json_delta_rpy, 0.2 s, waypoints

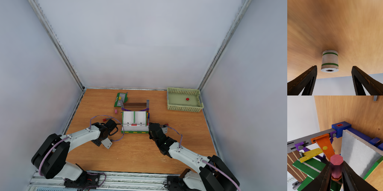R 317 -100 128, 80 28 -53, -55 -2 -83, 16. L 243 268 43, 20 46 -86, -90 44 2, 55. Camera -51 -64 895, 63 2 -77, 3 -100 0

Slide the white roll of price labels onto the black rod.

{"right": {"position": {"x": 0.2, "y": 0.5, "z": 0.4}, "rotation": {"roll": -0.1, "pitch": 0.3, "yaw": -0.1}, "grip": 0.00}, "left": {"position": {"x": 10.6, "y": 2.7, "z": -6.5}, "rotation": {"roll": -0.9, "pitch": -1.3, "yaw": -0.3}}}
